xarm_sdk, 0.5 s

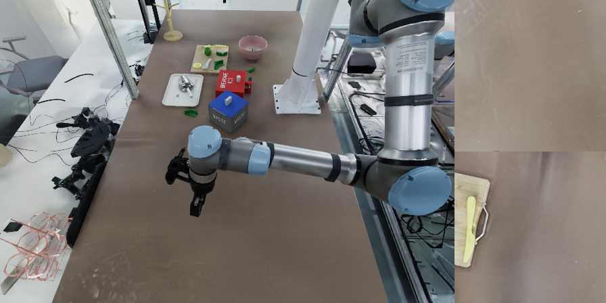R 462 -738 263, 8 1 -100, 18 -98 1, 88. L 475 804 275, 11 5 -99, -21 -97 -7, 87. Camera 377 1125 1005, 2 -58 -81, -100 -3 0
right.set_servo_cartesian([462.0, -738.0, 262.8, 179.5, -4.7, 10.4])
right.set_gripper_position(850)
left.set_servo_cartesian([474.8, 804.4, 275.5, -175.9, -5.7, -12.6])
left.set_gripper_position(845)

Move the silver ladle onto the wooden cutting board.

right.set_servo_cartesian([547.6, -679.1, 226.2, 177.4, -2.5, 28.0])
